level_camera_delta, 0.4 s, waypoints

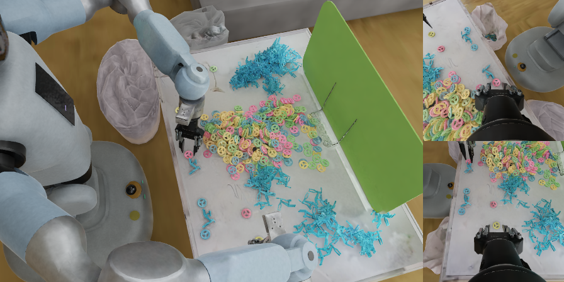R 143 971 179, -6 96 28, 97 0 23, 45. L -79 993 477, -8 96 -27, -96 0 29, 40. Camera 1005, 0 89 46, 100 0 0

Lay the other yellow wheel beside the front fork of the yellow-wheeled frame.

R500500500500500500501 L503499500500500500501
